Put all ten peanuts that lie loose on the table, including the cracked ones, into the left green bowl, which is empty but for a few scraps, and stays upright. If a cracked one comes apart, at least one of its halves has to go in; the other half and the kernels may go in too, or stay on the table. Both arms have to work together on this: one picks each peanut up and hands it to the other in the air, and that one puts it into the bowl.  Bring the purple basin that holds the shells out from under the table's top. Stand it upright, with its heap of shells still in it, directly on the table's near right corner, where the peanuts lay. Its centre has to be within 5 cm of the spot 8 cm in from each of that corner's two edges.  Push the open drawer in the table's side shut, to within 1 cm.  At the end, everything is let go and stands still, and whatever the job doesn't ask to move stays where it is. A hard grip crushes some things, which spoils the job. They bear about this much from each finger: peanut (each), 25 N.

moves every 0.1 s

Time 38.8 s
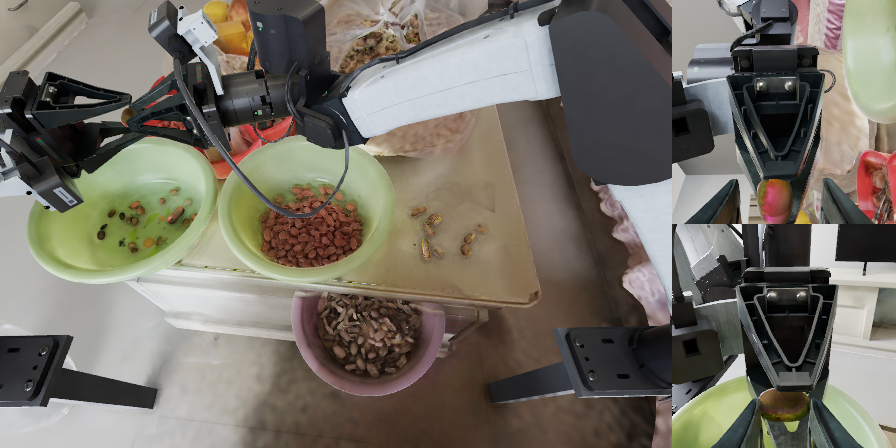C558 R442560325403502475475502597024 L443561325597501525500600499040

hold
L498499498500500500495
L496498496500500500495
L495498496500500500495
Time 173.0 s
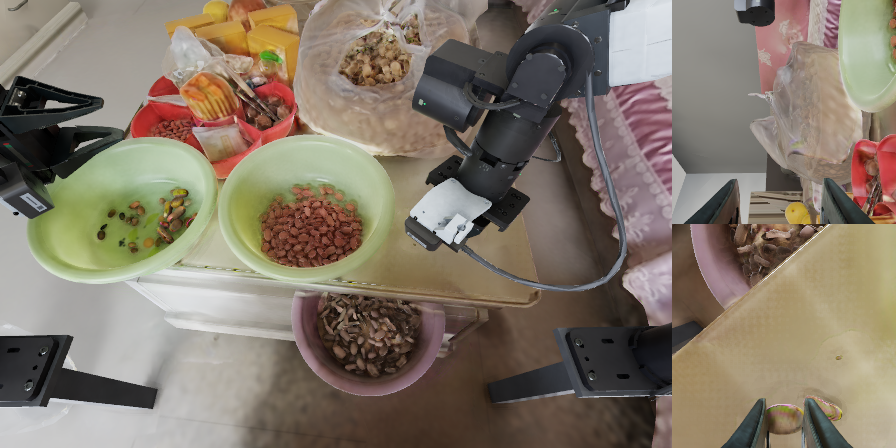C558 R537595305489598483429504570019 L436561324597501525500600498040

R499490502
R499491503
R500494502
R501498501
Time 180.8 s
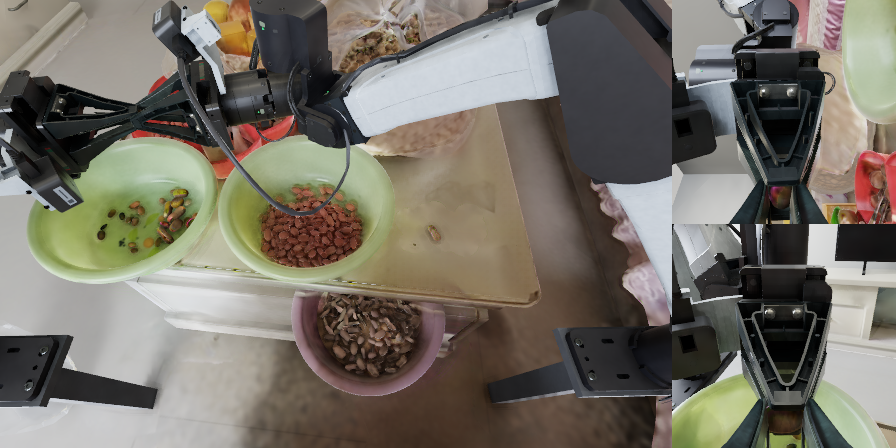C558 R442560326403502475475502597018 L443561325597501525500600498012

hold
hold
hold
hold
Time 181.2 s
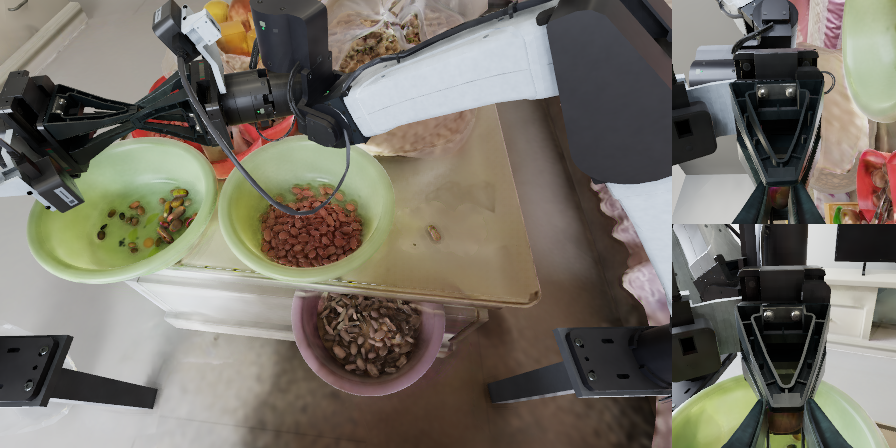C558 R442560326403501475475502597018 L443561325597501525499600499011

R500502500500500499514
R500502500500500499514
R500501500500500500509
R500498500
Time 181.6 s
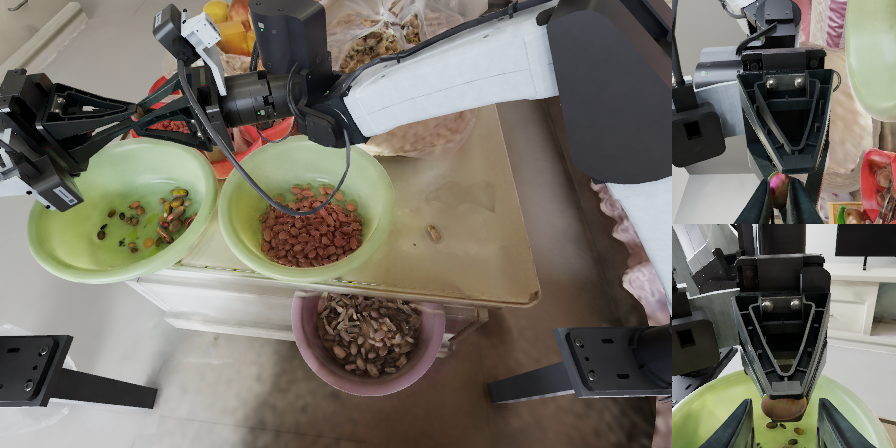C558 R442562326403503475475503597032 L443560325597500525500600500010

R500497500 L500502499
R500497500 L500502499
R506497501 L500502499
R512497503 L500502499
R524498505501500500514 L500507503495498502500
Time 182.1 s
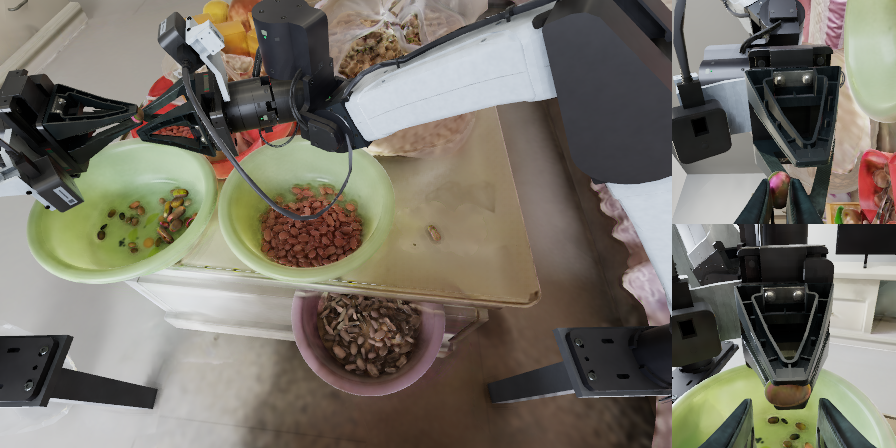C558 R443565325403504474475504597035 L443561325597501525500600498010

R535491507501499499514 L501512507492497503500
R545480509505499495508 L501520511488495506500
R549466507509497493500 L501524515486493507500
R541462502510496493500 L500521515488493507500
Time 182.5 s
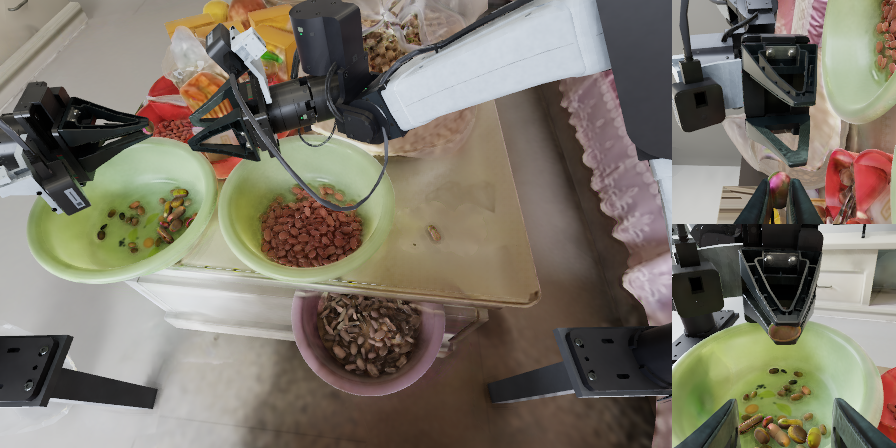C558 R456567329404514476476505597045 L443566327595509529496599485010

R541473496510494489500 L499521515488493508500
R544491492508494484500 L499524514487493509500
R544504490505495482500 L499522512489494509500
R548507490505495481500 L499523509489495510500
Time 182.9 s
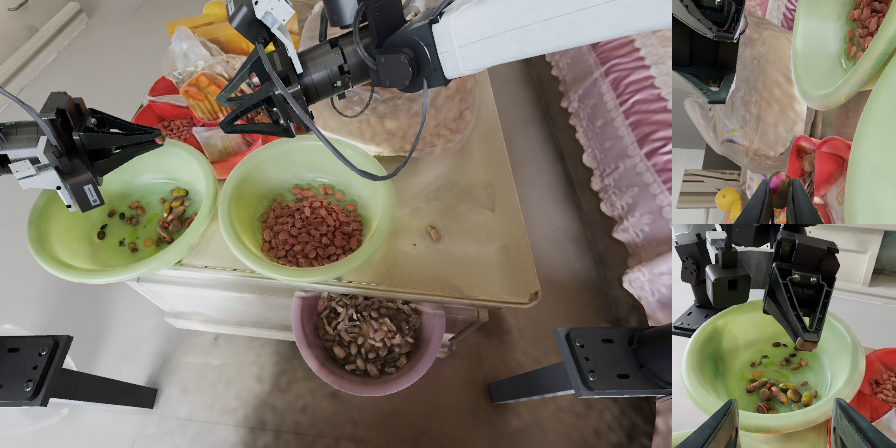C558 R467563330408528474473500596045 L443573329592520532490595471010

R551505489505495482500 L498524508488495511500
R551502488505495482500 L497524507489496511500
R553502487505495482500 L496524505489496511500
R554503486506496482500 L495524502489496511500
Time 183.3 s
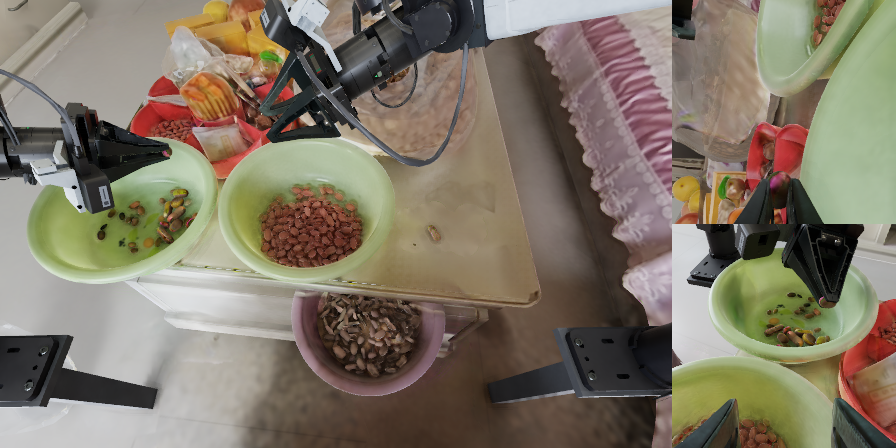C558 R480566328415545473469500595045 L442580330588533533482589458010

R555504486506496482500 L496525500488497511500
R542501488505497487500 L497517501492498509500
R543503488504497487500 L496516501493499509500
R546506487504497486500 L495516499493499509500
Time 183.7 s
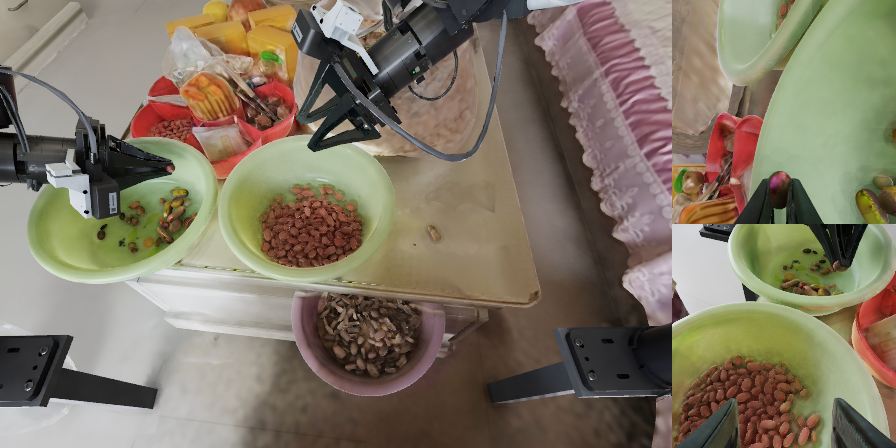C558 R491568326423558473466499594045 L441586328584544531476582448010

R553507486504497483500 L495519497491499510500
R544502488504498487500 L496515498493499509500
R544502486504498487500 L496515497493500509500
R546506484504497487500 L494515496493500510500
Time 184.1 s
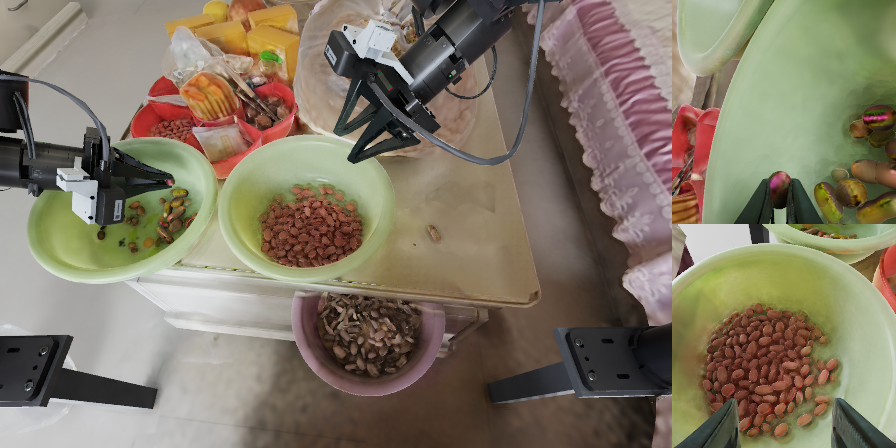C558 R503571324432569474464499593045 L439591326579554528471574440010

R551509484505497485500 L493516494491500511500
R542505488504498488500 L494513495493501509500
R542507487504498488500 L494513493492501509500
R543510486504498487500 L493514490492501510500
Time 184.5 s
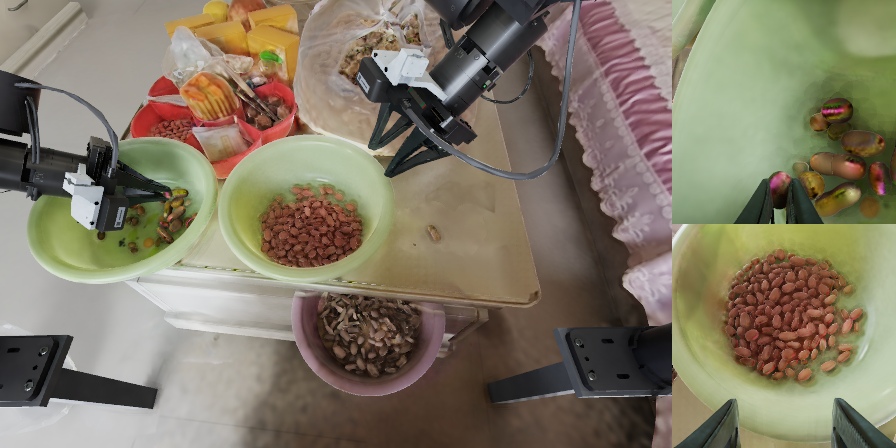C558 R515575322441577477462499593045 L437596324574563524465565433010

R549515484504498485500 L492515488491502511500
R540509487503498488500 L493511491493502509500
R538512488504498489500 L495506496496502506500
R538517488504498488500 L498503500498502503500
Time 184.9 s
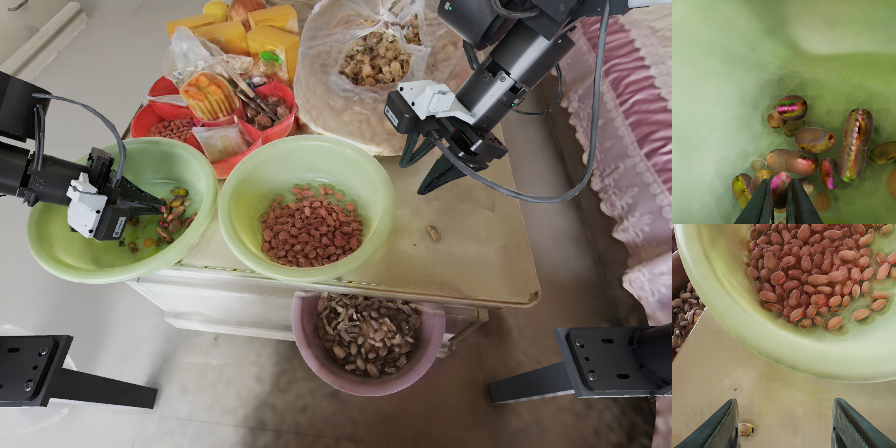C558 R525581319452585479461500592045 L435599320568571518460557428010

R542523486504498486500
R533516490504498489500 L501499503
R526520492504498491500 L502497504501502500524
R521525493504499493500 L502497504502502500524
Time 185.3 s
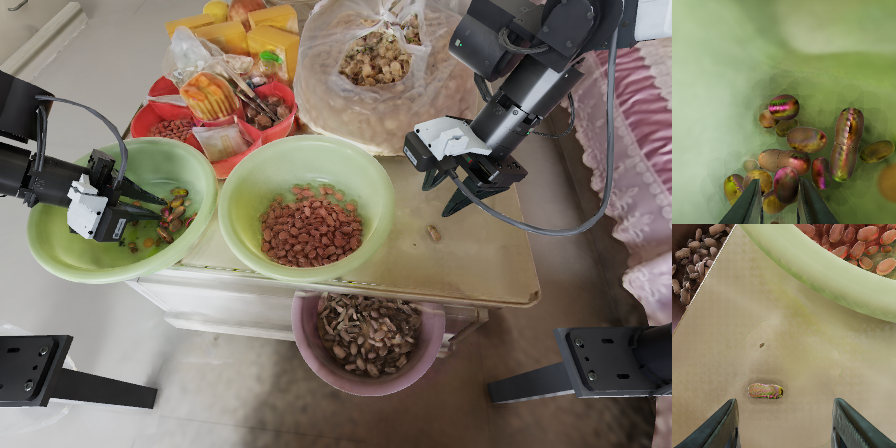C558 R534590316462591481459502591045 L435600320568572517459556428026

R521534492504499492500 L502497504502502500514
R515524495503499494500 L501499502
R508510499503499497500 L503495505503501497508
R503501501 L505490509506500493508
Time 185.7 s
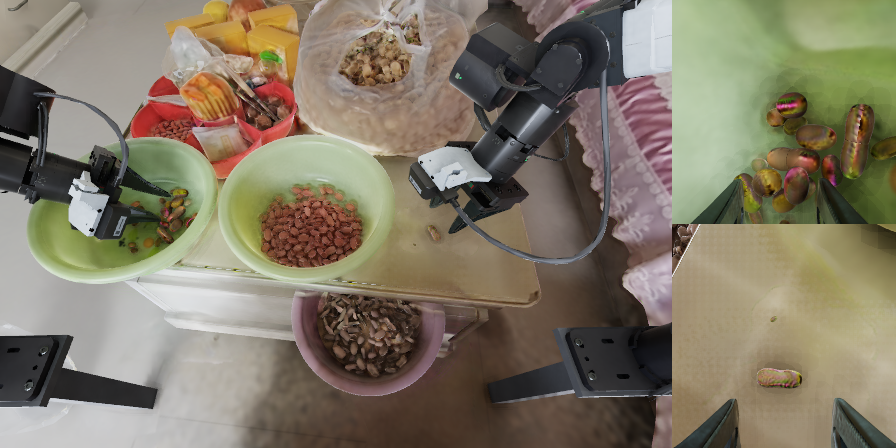C558 R538597316467593484459501591045 L435599321568571518458557430038

R504500498 L507481515510499487505
R505500495 L510473519514500482500
R505500494 L507479513511500485500
R506500493 L507477510511501485500
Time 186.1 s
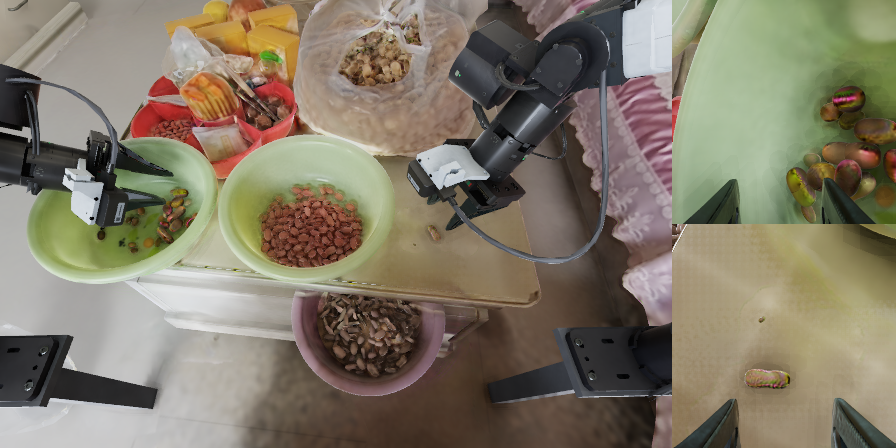C558 R537597317466593485459499591045 L437594326575561525465569437041

R506500493 L506476507510501485500
R505499494 L505475507510501485500
R503498495 L503479504508500488500
R501498498 L503481503508501489500
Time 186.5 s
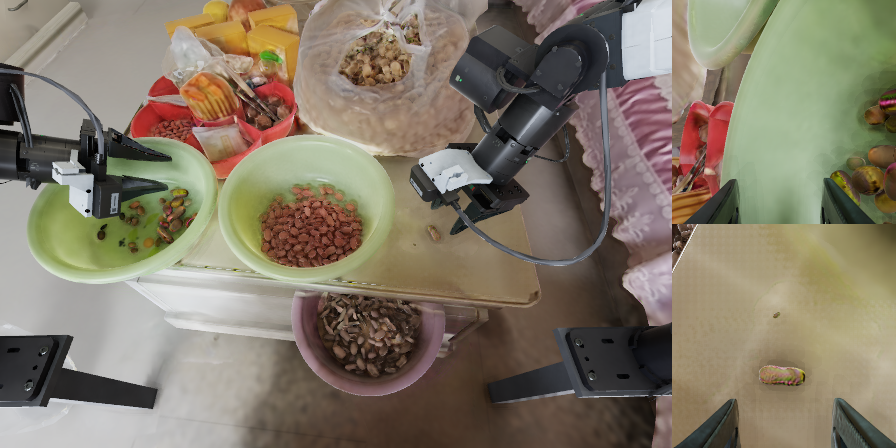C558 R539598315468593483458502591045 L439589329581550530472578444041

R500497499 L501482501507501490500
R500497500 L500483500506501491500
R499497501 L500484500506501491500
R499498501 L500485499506501492500
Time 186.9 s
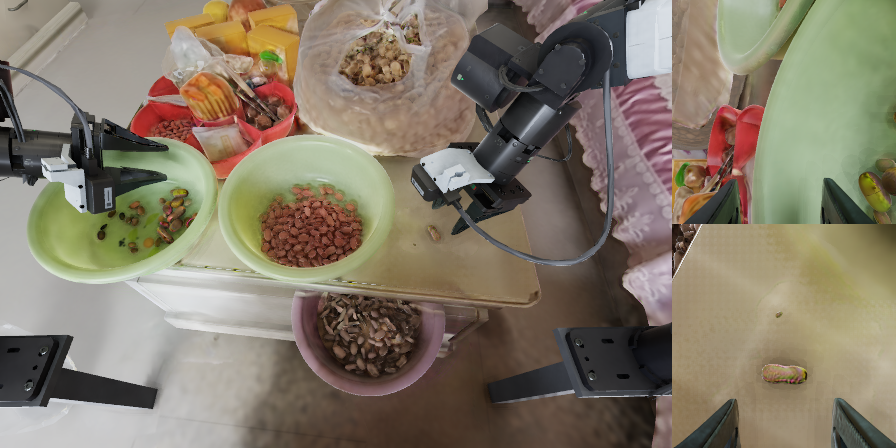C558 R539597315468593483458502591045 L439585330584543532476583450041

L500486499506501492500
L500487499505501492500
L499489498503500494500
L499492498502500495500
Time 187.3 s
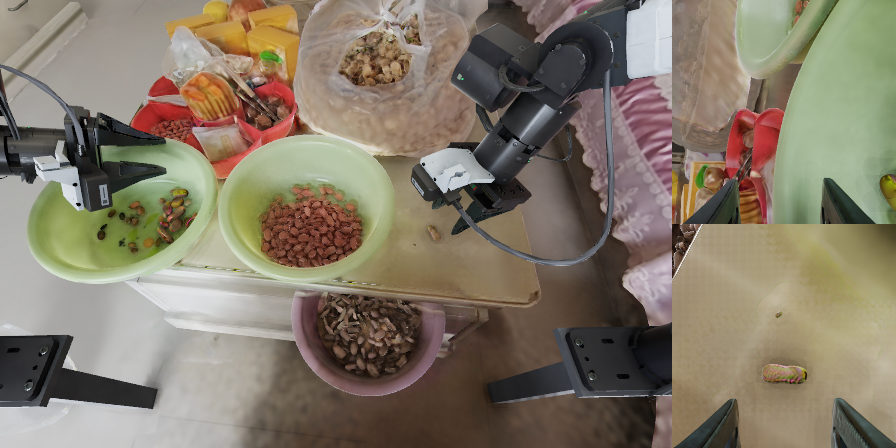C558 R539597315468593483458502591045 L439583331586538533479586454041

L499495497501500496500
L498496496500500497500
L498497496
L498498496
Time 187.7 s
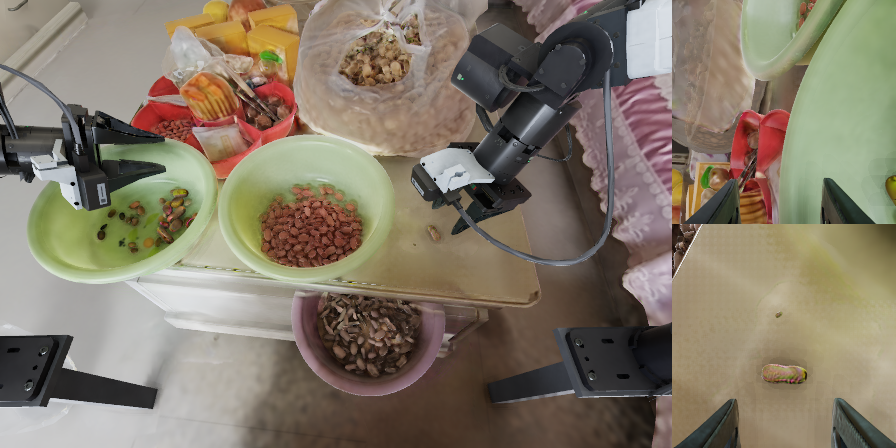C558 R539597315468593483458502591045 L439582331587537533480587454041

L498498497
L499499498
hold
hold
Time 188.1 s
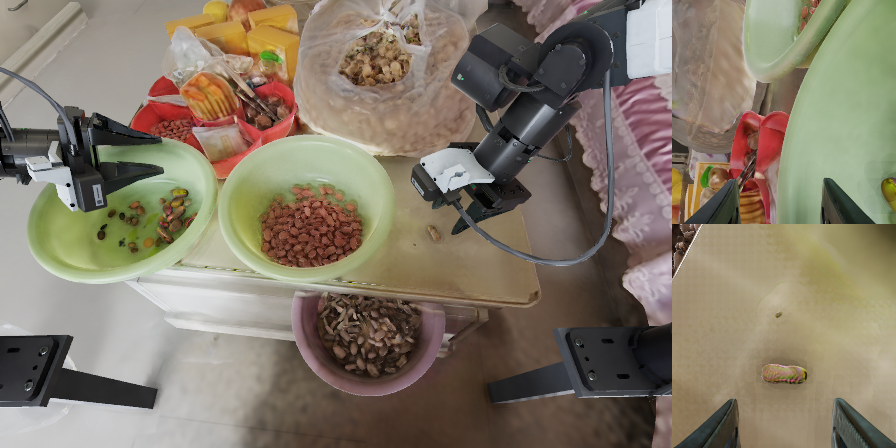C558 R539597315468593483458502591045 L439582330588536533482587454041

hold
hold
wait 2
R497506499500505501500 L500494500503500498500
R495513498500510501500 L500489501506501495500
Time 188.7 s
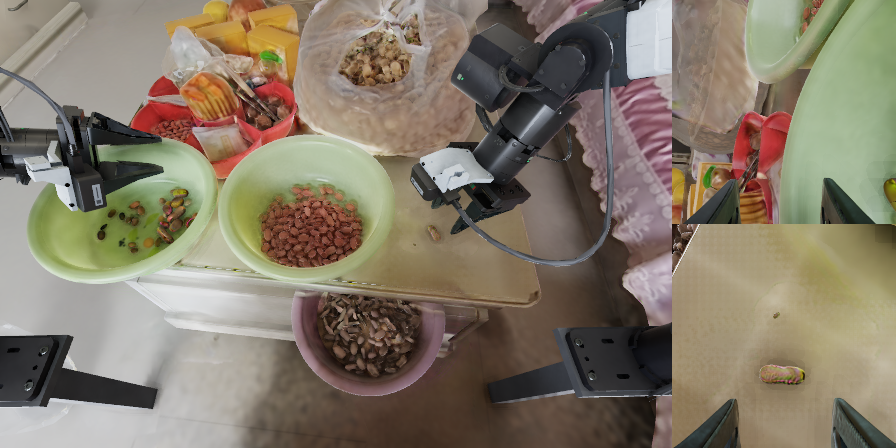C558 R539597315468593484459502591045 L439581330588535533482587454041

R495517497500509500500 L499479500511503492500
R494516497500506500500 L498472500515504490500
R493512501501504500500 L498467498518506489500
R494513501 L499464495520507489500
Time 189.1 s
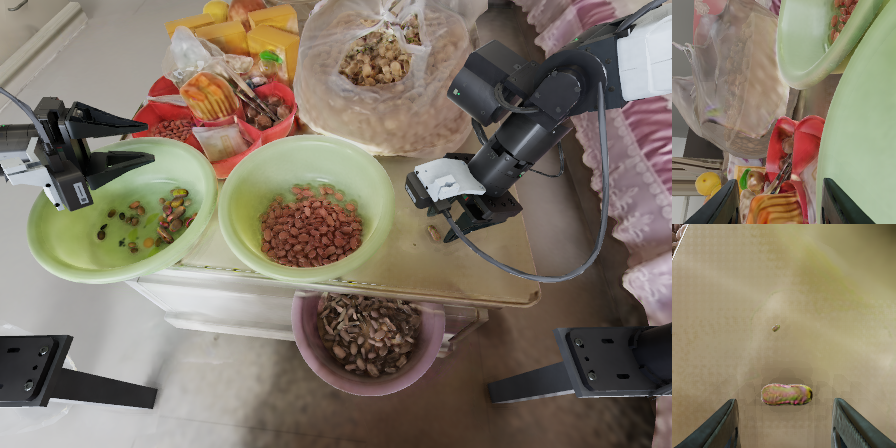C558 R537601314466593486465501593045 L438576330591524534489593465041

R497514499 L498465491521508490500
R499515498 L498465488522509491500
R500515498499501497500 L496467485523509492500
R501514498499501497500 L496468483523509493500
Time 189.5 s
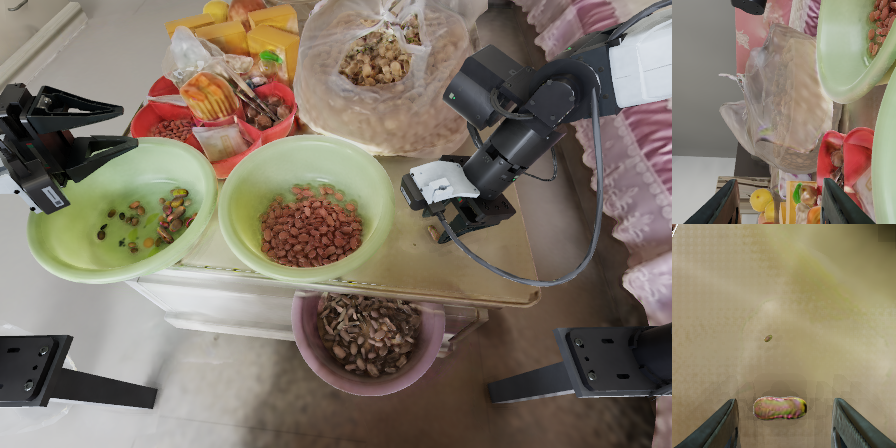C558 R536602314465593487466500594045 L437567327595508531496599484041

R501513497499501497500 L497477487517507495500
R502512497498501497500 L499484492511505497500
R503511497498500497495 L500491497506502499500
R503510497498500497495 L500497500
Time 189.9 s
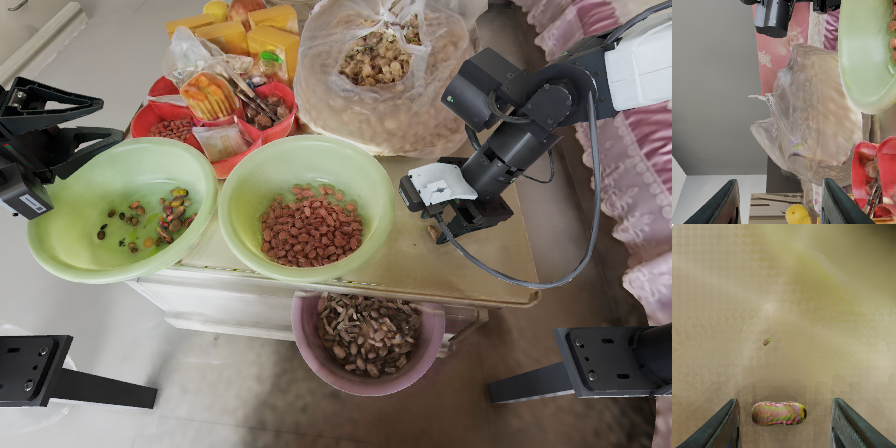C558 R536603314465593487466500594043 L436561323597500524500600499041

R503510497498500497494 L500500502
R503510497498500497494 L500500503
R503508498499500498494 L500501503
R502505498499500498494 L500501503
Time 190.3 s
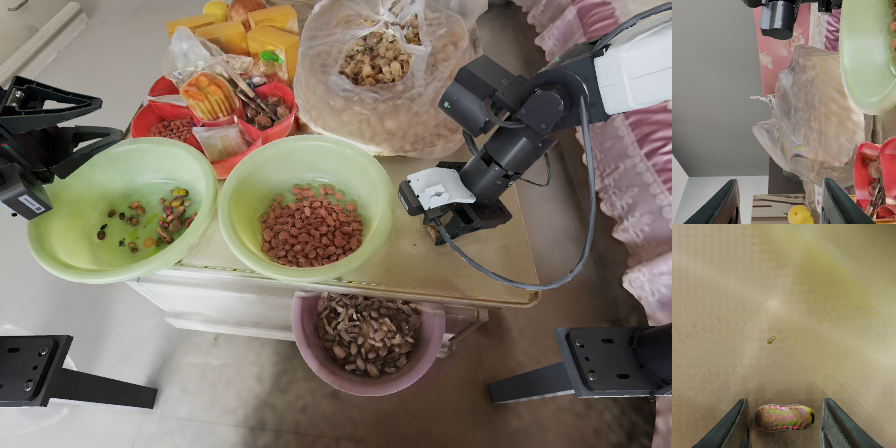C558 R536605314466593486466502594034 L436560323597500524500600500041

R501502499500500499494 L500501503
R500501500500500500494 L500501502
R500500500500501500494 L500501502
R500500500500501500495 L500501502
